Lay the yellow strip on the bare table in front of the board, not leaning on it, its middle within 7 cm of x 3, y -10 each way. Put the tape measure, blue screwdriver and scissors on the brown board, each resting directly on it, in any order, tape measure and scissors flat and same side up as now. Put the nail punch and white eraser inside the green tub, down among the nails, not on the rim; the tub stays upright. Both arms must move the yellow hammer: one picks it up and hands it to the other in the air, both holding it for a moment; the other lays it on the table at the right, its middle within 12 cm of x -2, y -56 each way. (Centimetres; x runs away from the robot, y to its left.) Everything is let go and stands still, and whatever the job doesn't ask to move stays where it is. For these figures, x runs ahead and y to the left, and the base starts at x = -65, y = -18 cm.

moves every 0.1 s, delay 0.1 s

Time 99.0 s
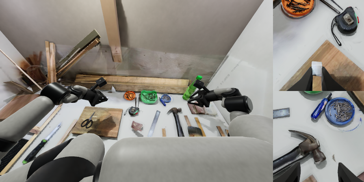C546 R587617336448577538558499581041e592607234 L454613338550576541567496426010e415570234

L468502528501484494500e505518511
L473503530501485493500e506518514
L481508529500486491500e508519518
L490511529499488491500e509519521
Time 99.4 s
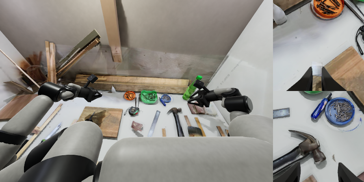C546 R587617336448577538558499581041e592607234 L446616347550572548578488438010e418576239

L501512530498491491500e511518526
L513513531497494491500e512516531
L524512531497496492500e514514534
L536510531496499493500e516511537
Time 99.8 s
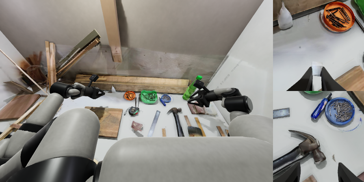C546 R587617336448577538558499581041e592607234 L451622357555568549580474446010e423582249

L548509530496503495500e518508541
L557506528496506497500e520503543
L564502524496508499500e521499544
L567500520497510501500e522494544
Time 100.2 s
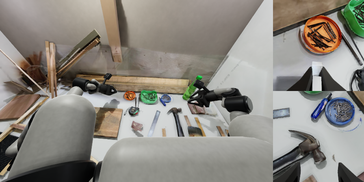C546 R587617336448577538558499581041e592607234 L478627366563569536573465441010e432583267

L569497515498512504500e523490543
L568497509498513507500e525486541
L565495505499514509500e526483539
L559495501501514511500e526481536
